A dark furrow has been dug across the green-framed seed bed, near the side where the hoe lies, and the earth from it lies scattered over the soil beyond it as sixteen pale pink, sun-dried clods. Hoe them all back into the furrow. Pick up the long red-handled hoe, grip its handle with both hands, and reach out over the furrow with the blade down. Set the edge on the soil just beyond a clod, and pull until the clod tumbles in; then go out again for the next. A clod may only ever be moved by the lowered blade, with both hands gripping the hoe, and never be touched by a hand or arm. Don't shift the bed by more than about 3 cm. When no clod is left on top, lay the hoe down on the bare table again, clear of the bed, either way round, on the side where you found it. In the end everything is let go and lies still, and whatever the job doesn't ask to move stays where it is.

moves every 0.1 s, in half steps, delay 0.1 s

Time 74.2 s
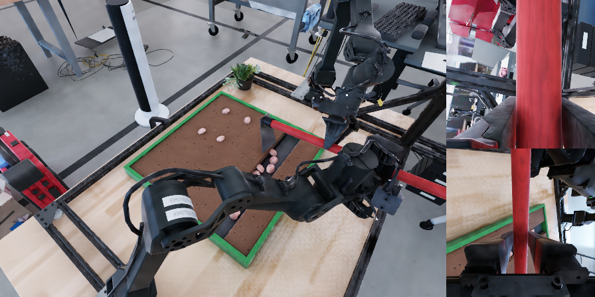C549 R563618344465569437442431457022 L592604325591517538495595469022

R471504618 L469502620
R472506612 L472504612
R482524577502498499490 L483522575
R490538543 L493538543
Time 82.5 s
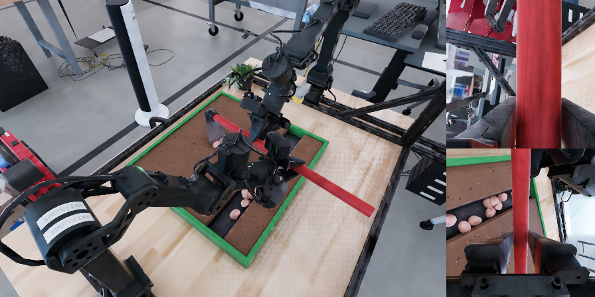C549 R520625351459569440438431462022 L547612329594518530492595470022

R566498421 L565498422
R565498419 L565500419497500500490
R564496421 L566498421
R565496422 L566498421
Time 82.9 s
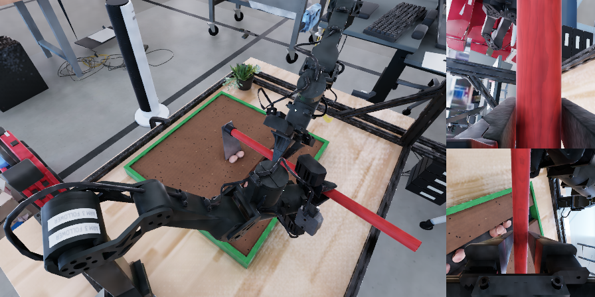C549 R534625335459569440438431463022 L560612313594517529492595470022

R566496421 L566498421499500498490
R559496427 L560496429
R553494436499502498490 L554494434
R538470456 L537472454
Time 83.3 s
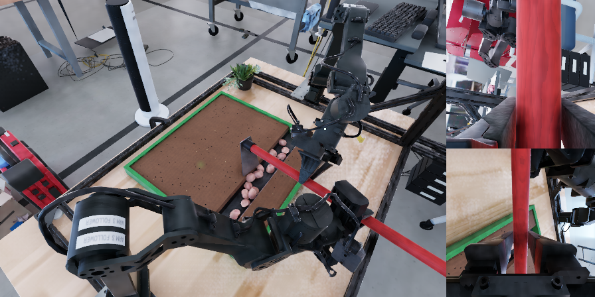C549 R546625320459569440438431463022 L573611298594517529492595470022

R523450475 L522454473
R511446488 L511448488
R506454492 L506456489
R500476497 L502480496
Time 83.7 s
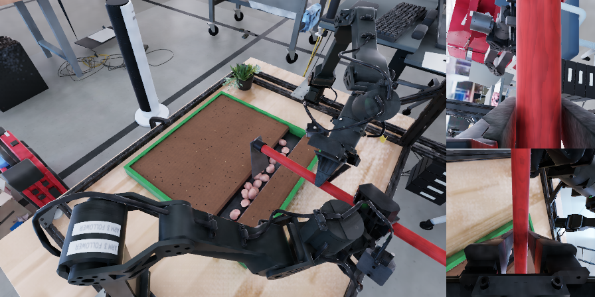C549 R551617314459569440438431463022 L578603293594517529492595470022

R499490498 L502494499
hold
R497496500
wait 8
L500502500498500501539
L498502501499500498539
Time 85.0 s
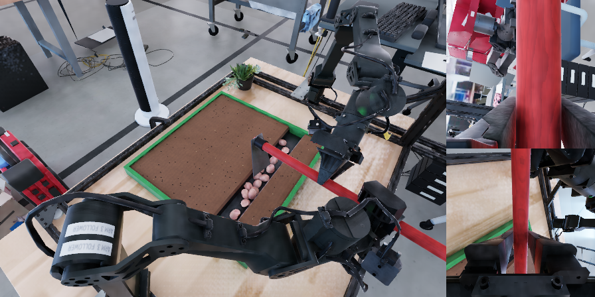C549 R551615314459569440438431463022 L578601292594517529492595470024

L500498500499500498532
L500500497500500500512
hold
hold
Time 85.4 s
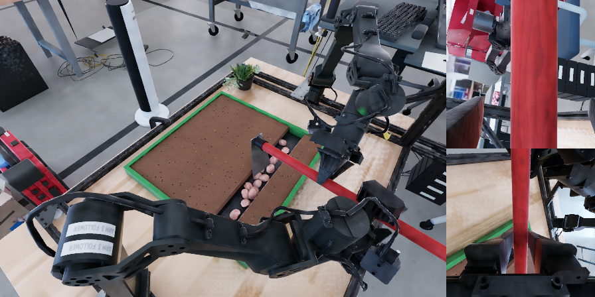C549 R551615314459569440438431464022 L578602293594517530492595469058

hold
L485494495
L468494491
R504506499503488503490 L430490481
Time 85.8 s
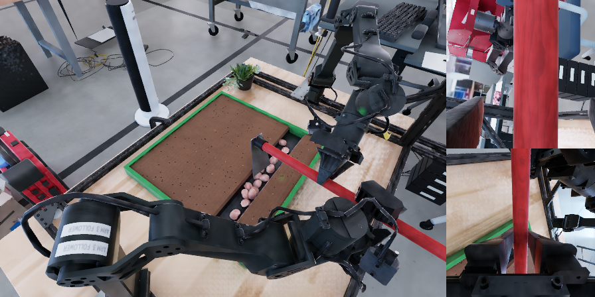C549 R551615314459569440438431464022 L576601292594517530492595470059

R509508498505478506490 L398488477498496501500
R514520498509460511490 L376488491496488501500
R519524497512448514490 L366488511496482501500
R519528497512442516490 L363490532494476500500
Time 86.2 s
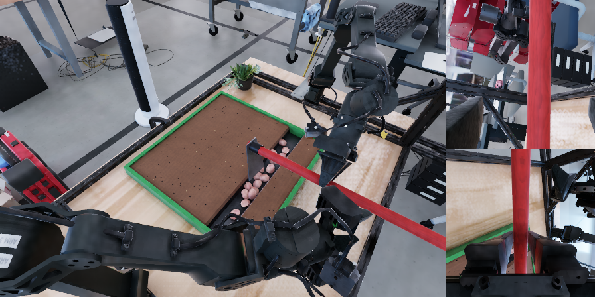C549 R553618314468570436450430449022 L555598289592518534494595468059

R524526497509440516490 L367492545494472500500
R521528497507442518490 L367490552494472502500
R521528497504442517490 L367490552494474502500
R523528496504440517490 L375492548496480501500
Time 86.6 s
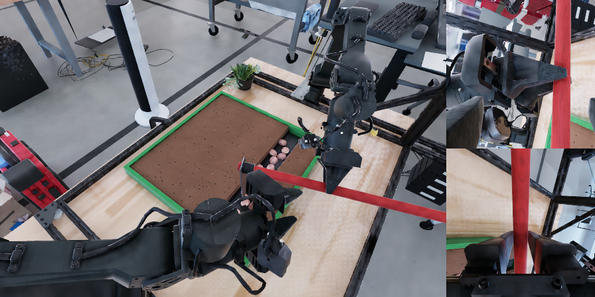C549 R558623314488571431483430431022 L528595299584519551500593464059

R521530497504440517490 L385492545497486500500
R524528497500440516490 L420494530500494500500
R521528497498442515490 L449496518
R523526499498440515490 L478498506
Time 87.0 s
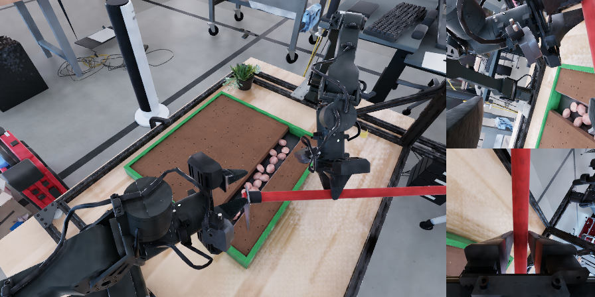C549 R563629314509572431520431431022 L508593307579520557504593463059

R523526499496440514490 L493500501
R521524500496440511490
R521524500497440508490
R518542500498452504490
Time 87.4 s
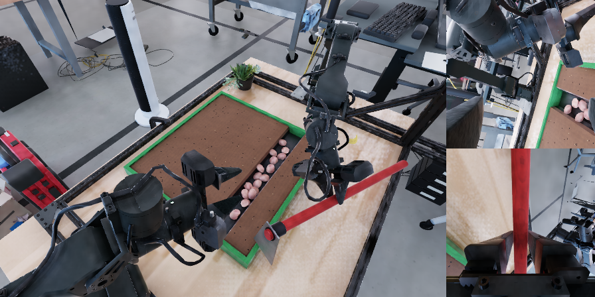C549 R567634315531572438551432448022 L507593308580520557504593463059

R514560498500466500490
R504566499502484499490
R502558499
R502544499
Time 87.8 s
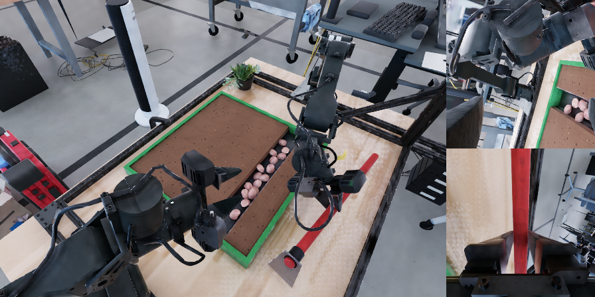C549 R570645315543572445562432459022 L507593308580520557504593463059

R502532499
R502514499
R500504500
hold
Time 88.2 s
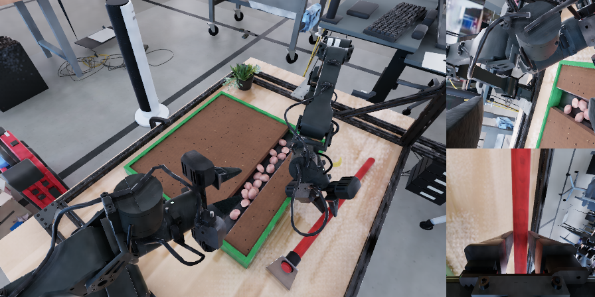C549 R569650315543572445561432459022 L507593308580520557504593463059

hold
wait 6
R502500499500500500525
R498502501500500500525
R500502500500500500521
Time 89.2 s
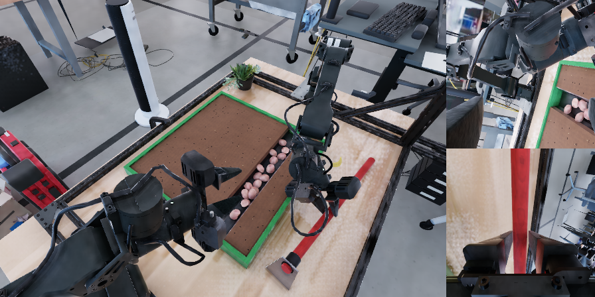C549 R569650315543572445561432459033 L507593308580520557504593463059

R501502502500500500505
hold
hold
hold
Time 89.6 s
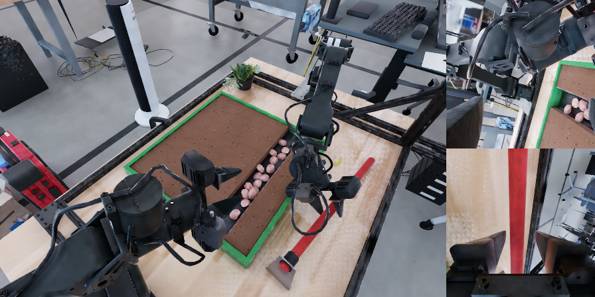C549 R569650315543571445561432460046 L507593308580520557504593463059

R494494508
R488482516
R478460538503500500524
R471440555503500500524
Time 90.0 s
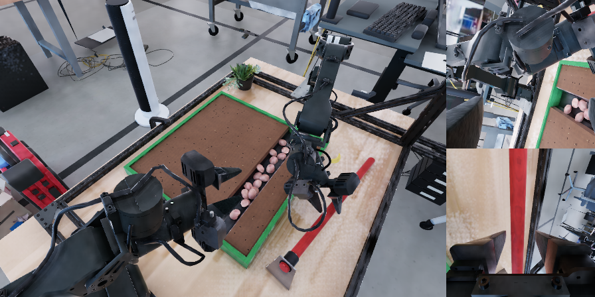C549 R568647317543571445561432460050 L507593308580520557504593463059

R481432567500500500515
R494434572
R503454553
R506472534
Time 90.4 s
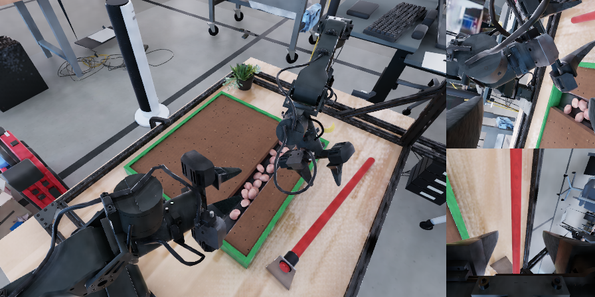C549 R564634330543571445561432459070 L507593308580520557504593463059

R503490516
R501498507
hold
hold
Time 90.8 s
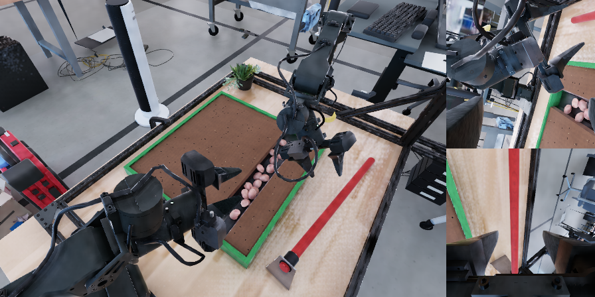C549 R565631333543572445561432460070 L507593308580520557504593463059

hold
hold
hold
hold
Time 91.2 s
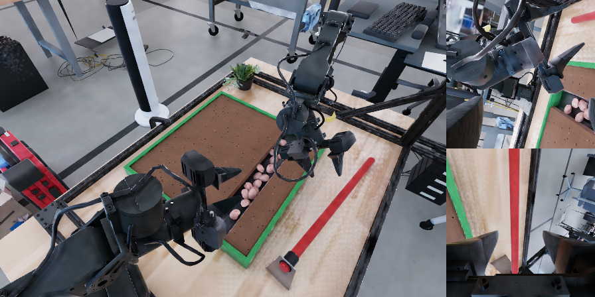C549 R565631333543572445561432460070 L507593308580520557504593463059

hold
hold
hold
hold
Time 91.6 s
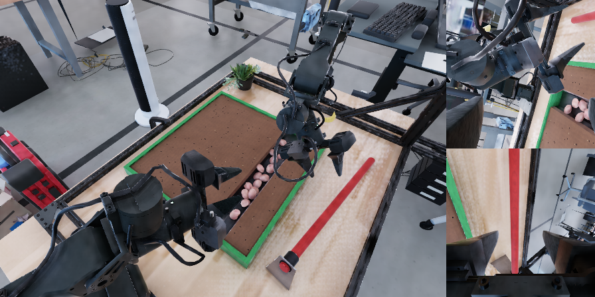C549 R565631333543572445561432460070 L507593308580520557504593463059

hold
hold
hold
hold
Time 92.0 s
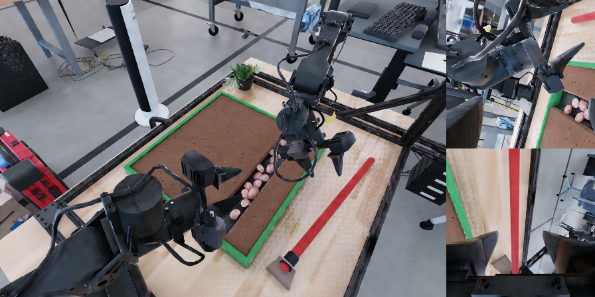C549 R565631333543572445561432459070 L507593308580520557504593463059

done
